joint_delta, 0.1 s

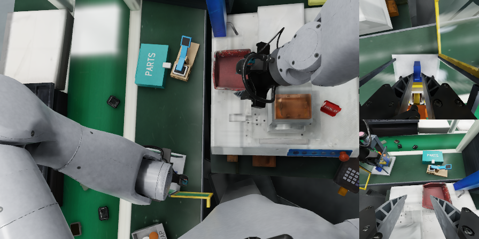R joints 34 -72 -89 -125 98 -25 -5, 308 -98 155, 24 52 -82, 91 -42 0, 49. L joints -3 -78 76 -123 -58 34 15, 164 180 7, 3 8 -100, -87 49 1, 16. Camera 136 -40 829, 20 15 -97, -31 -93 -21

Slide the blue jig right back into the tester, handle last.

R500500500500500500500501 L482504498480502506503511
